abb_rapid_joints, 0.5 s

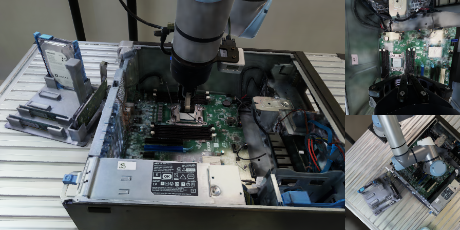R joints 66 -92 128 -116 -96 68, 366 -51 100, -21 1 -98, 98 -4 -21, 2. Camera 762 -104 473, -70 5 -71, 2 100 6
MoveAbsJ [65.5,-91.9,127.6,-115.8,-95.7,68.4], vmax, fine, tool0;
g_MoveTo 2.5;

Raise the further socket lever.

MoveAbsJ [68.9,-93.0,126.2,-113.0,-95.1,71.7], vmax, fine, tool0;
g_MoveTo 0.3;
